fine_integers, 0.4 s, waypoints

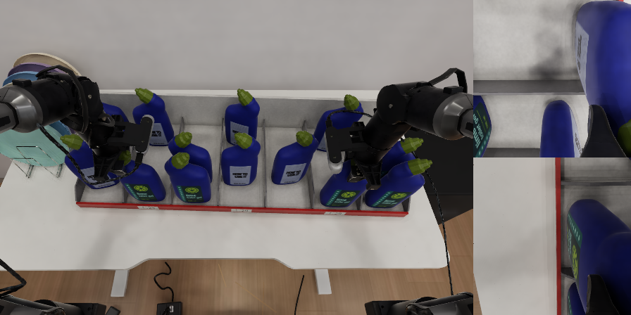R 285 -253 189, 1 0 -100, 100 -2 1, 35. L 302 245 191, 1 0 -100, -100 3 -1, 35. Camera 1 4 725, 51 -1 -86, -1 -100 1
28485,-25334,18914,22348,21971,95,3510,30194,24456,19075,-21884,22440,-216,3518

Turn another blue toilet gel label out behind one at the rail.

28575,-25335,18879,22385,21845,191,4978,30277,24454,19176,-21781,22542,-220,5002
